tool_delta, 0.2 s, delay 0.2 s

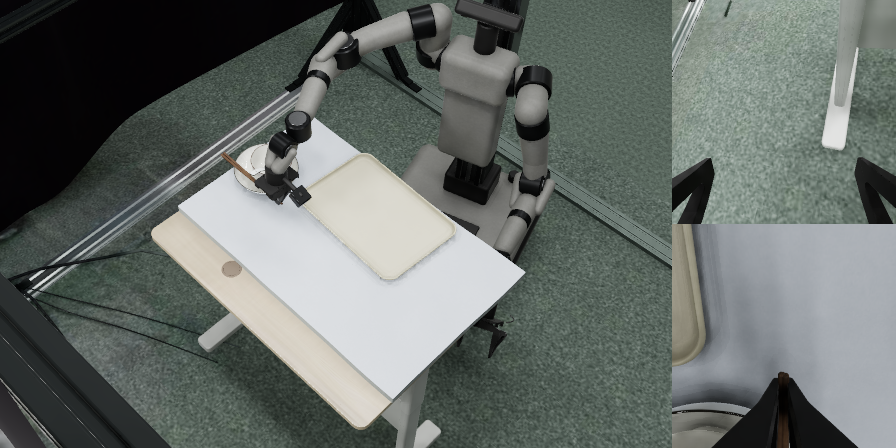R -152 1709 1403, -1 100 0, -71 0 -71, 5. L 376 1997 1121, -25 65 -72, -84 23 50, 89. Base. Camera 1762, 0 79 61, 100 0 0

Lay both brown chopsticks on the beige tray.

R544492498500500487495 B500500501
